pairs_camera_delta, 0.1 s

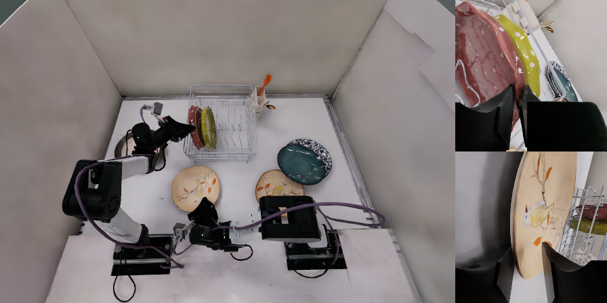R -91 206 841, -49 -38 78, -14 -85 -50, 32. L -145 -96 834, 68 -61 41, 54 4 -84, 11. Camera 852, 0 -52 -86

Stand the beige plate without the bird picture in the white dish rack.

R: position x=-13 y=+1 z=+7 rotation rx=+0.0 ry=-0.6 rz=-0.8 grip=-5 | L: position x=+12 y=+12 z=+12 rotation rx=-2.1 ry=-0.1 rz=+1.8 grip=-11
